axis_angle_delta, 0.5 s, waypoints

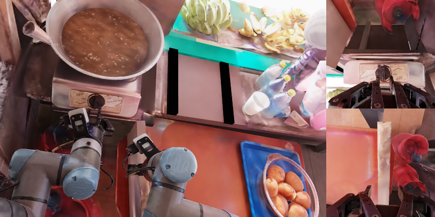R 275 -163 189, 20 5 -98, -28 96 -1, 65. L 399 40 200, 84 11 -54, -13 99 0, 25. Camera -3 -1 1065, 49 -17 -85, 19 -93 30

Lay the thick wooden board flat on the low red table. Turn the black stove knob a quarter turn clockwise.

right position: 0.5 0.1 -2.4; rotation: -0.25 -0.83 0.50 0.1; gripper: 6.5
left position: 2.4 0.2 -1.5; rotation: -0.79 -0.56 0.25 0.1; gripper: 2.5
